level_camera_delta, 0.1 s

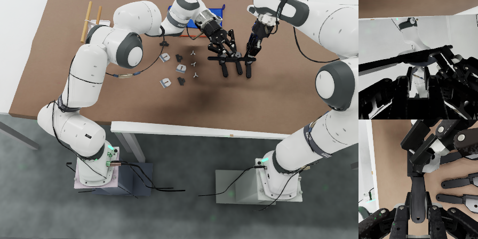R 305 958 680, -26 88 -39, 11 43 90, 24. L 233 945 693, 56 7 -83, 82 -20 53, 23. Camera 1114, 1 93 37, 100 -1 0

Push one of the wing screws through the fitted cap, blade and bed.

R499500500500500500477 L499505501500500500477
